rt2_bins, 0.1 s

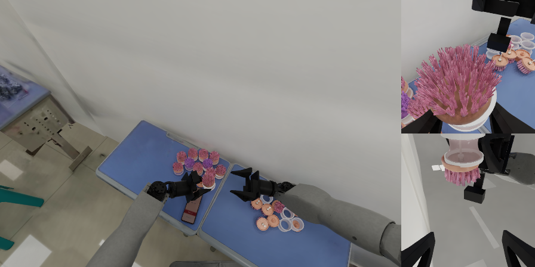R 427 -70 243, 11 97 21, -99 12 -2, 70. L 441 32 168, 26 -88 -39, -96 -28 1, 46. Base. Camera 161 61 972, 56 -1 -83, -1 -100 0

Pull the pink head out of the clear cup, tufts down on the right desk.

0 128 128 128 128 128 128 54 130 127 133 127 127 121 143 128 128 128
